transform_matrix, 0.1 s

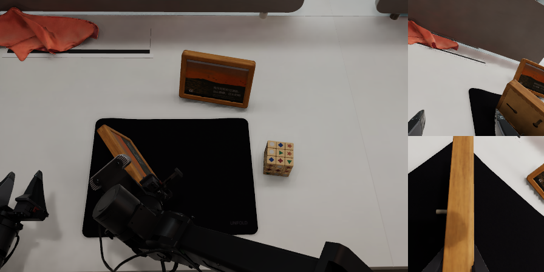R 328 69 106, 75 17 -64, 51 -77 39, 21. L 330 282 137, 98 -19 -8, -14 -91 39, 62. Camera 3 -23 857, 50 -4 -87, -2 -100 3
right matrix: 0.422 0.506 0.752 0.328 0.619 -0.767 0.169 0.069 0.662 0.394 -0.637 0.106; gripper: 0.021
left matrix: 0.147 -0.142 0.979 0.330 0.368 -0.911 -0.187 0.282 0.918 0.387 -0.082 0.137; gripper: 0.062

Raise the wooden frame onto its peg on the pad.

right matrix: 0.531 0.296 0.794 0.359 0.481 -0.877 0.005 0.064 0.698 0.380 -0.607 0.119; gripper: 0.000
left matrix: 0.149 -0.140 0.979 0.330 0.367 -0.911 -0.186 0.282 0.918 0.387 -0.084 0.137
